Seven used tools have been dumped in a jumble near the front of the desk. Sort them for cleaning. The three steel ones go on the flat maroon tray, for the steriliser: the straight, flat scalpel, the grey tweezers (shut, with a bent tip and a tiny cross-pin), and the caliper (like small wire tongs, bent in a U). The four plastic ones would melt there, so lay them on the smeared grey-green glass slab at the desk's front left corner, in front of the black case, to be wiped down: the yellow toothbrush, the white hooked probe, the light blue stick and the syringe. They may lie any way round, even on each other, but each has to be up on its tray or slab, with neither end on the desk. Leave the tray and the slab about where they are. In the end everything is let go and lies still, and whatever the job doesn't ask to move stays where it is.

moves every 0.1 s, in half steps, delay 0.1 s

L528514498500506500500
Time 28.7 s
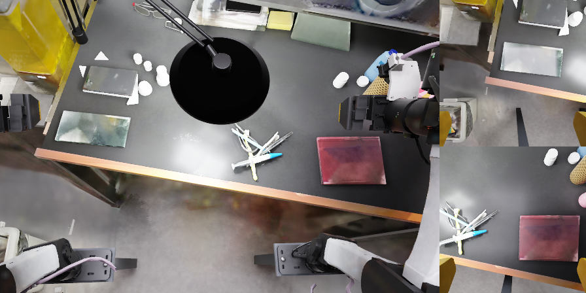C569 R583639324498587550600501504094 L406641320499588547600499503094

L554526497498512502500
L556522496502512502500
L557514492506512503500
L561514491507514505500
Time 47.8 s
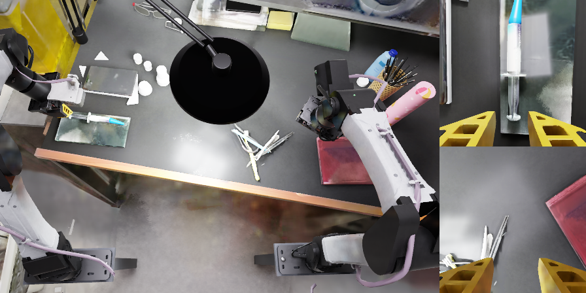C569 R570687338512595528581507442023 L411698351536593503492506401024

R488574518495542505500
R488572518497542506500 L500504498
R490570516497540505500 L500504498
R495548509496530503500 L502504498
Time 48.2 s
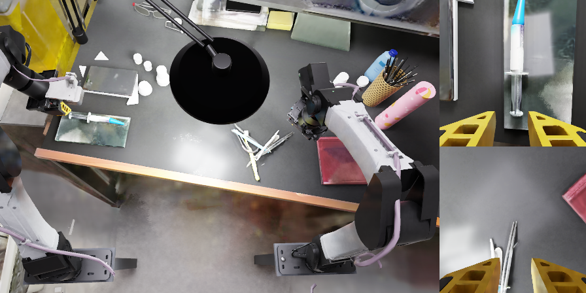C569 R567699341512597522569508428023 L411697351536593503492507401024

R497540506496524501500 L502504498
R499536506496518501500 L502504498
R499536506496516499500 L502504498
R499532506496512499500 L502504498
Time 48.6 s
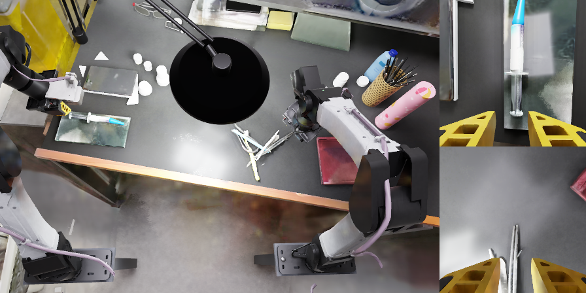C569 R567705342513598518562506422023 L411697351536593503492507401024

R499524508498510498500 L500504498
R499520508500508498500 L500504498
R497518510500508500500 L500504498
R497516510500508500500 L500504498
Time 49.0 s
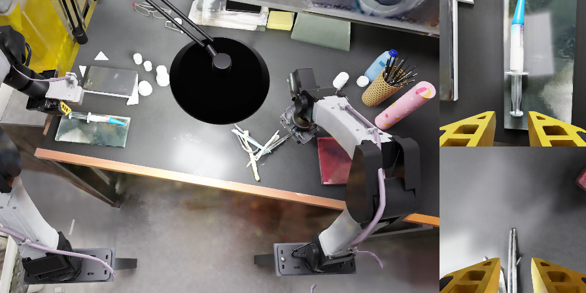C569 R566710342513598514559504420023 L411697351536593503492507401024

R497518510500508500500 L500504498
R497512510502506500500 L502504498
R497506510 L500504498
R497502508
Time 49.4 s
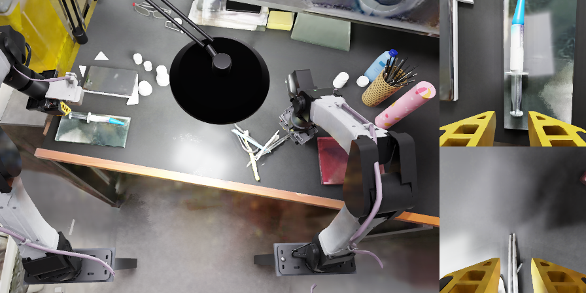C569 R566712342513598513558503418023 L411697351536593503492507401024

R497502508 L502504498
R497502508
R497502508
R499500506
R499498506
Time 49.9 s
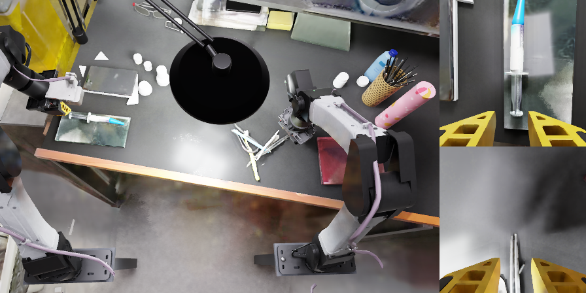C569 R566713342513598513557503418023 L411697351536593503492507401024

R501496506 L500504498
R501496506
R501496506
R501496506
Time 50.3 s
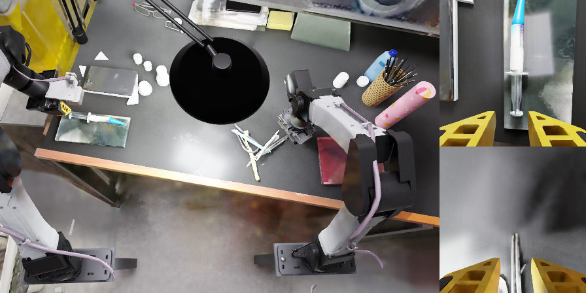C569 R566713342513598513557503418023 L411697351536593503492507401024

R501496506
R503496504
R502498502
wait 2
R500508502498500498500
R500516500496498499500
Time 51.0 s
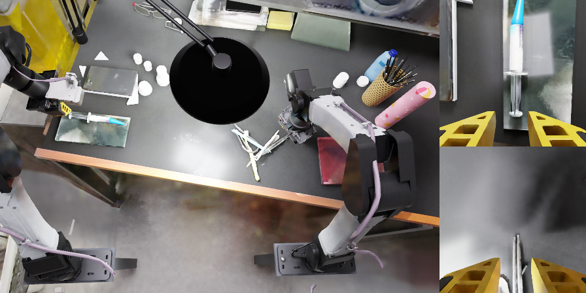C569 R566712343514598513557503418023 L411697351536593503492507401024

R500526498494498499500
R499528496492496499500
R499528496492496499500
R497528496492494499500
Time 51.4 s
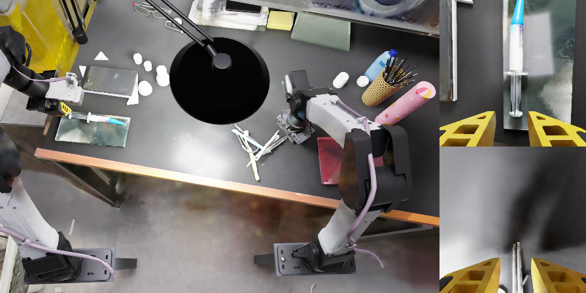C569 R566716343515598510557500418023 L411697351536593503492507401024

R498520498494494501500
R498512498
R499512496
R499512494
